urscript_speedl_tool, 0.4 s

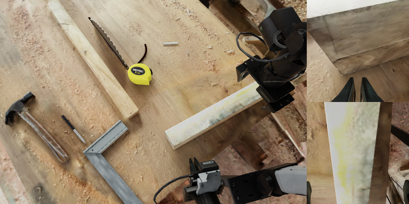R 278 530 217, -2 100 -2, 51 -1 -86, 98. L 114 613 33, -19 44 88, 98 3 19, 10. Camera 701, 0 94 34, 100 0 0

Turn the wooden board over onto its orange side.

speedl(in_tool([0.001, 0.001, 0.001, 0.00, 0.00, 0.00]), a=5) # right
rq_move(0) # right
speedl(in_tool([0.002, 0.001, -0.002, 0.00, 0.00, 0.00]), a=5) # left
rq_move(231) # left
